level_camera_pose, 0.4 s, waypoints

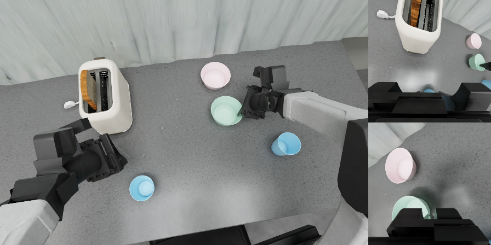R 200 682 261, -21 90 38, 94 29 -19, 3. L -190 581 71, 17 87 47, 91 -32 25, 51. Camera 732, 0 95 32, 100 0 0
R550671315479590538594529481003 L453645268517587547591468525051

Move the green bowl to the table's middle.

R513666296471587540595531500000 L453645268517587546591468525052
